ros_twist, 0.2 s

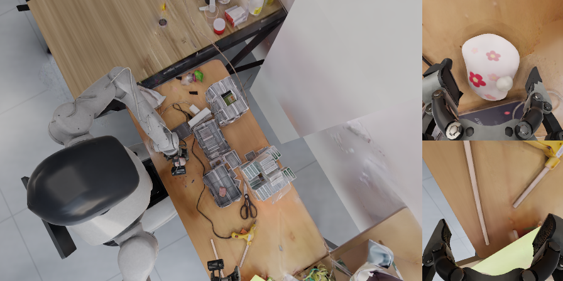R 160 -566 123, 21 18 -96, 95 -29 15, 121. L 217 14 14, -3 -26 -96, -94 35 -6, 95. Camera 335 -121 1347, 6 9 -99, 87 -50 0

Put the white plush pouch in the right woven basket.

right_twist: {linear: {x: 0.000, y: 0.000, z: 0.000}, angular: {x: 0.00, y: 0.00, z: 0.00}}
right_gripper: {position: 0.121}
left_twist: {linear: {x: -0.002, y: -0.002, z: 0.004}, angular: {x: 0.00, y: 0.00, z: 0.00}}
left_gripper: {position: 0.097}
